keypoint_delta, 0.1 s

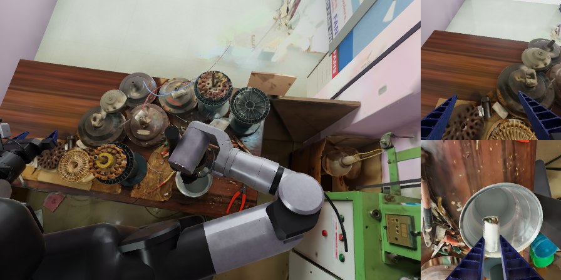R -70 800 87, -1 99 -12, -25 -12 -96, 24. L -606 744 221, -4 60 80, 100 -2 6, 103. Camera 949, 0 97 25, 100 0 0

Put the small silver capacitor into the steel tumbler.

R497556477501496482515503528
